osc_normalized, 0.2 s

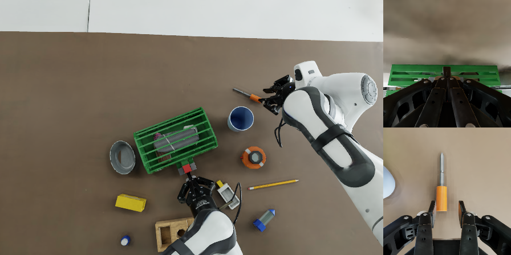R 696 -270 45, 20 40 -89, 90 -44 0, 36. L 421 -11 34, 69 32 -64, -42 91 0, 0. Camera 449 0 875, 16 -2 -99, 2 -100 2

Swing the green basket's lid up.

[-0.003, 0.000, 0.001, 0.000, 0.000, 0.000, 0.18, 0.028, 0.013, 0.147, -0.003, 0.028, 0.002, 1.00]
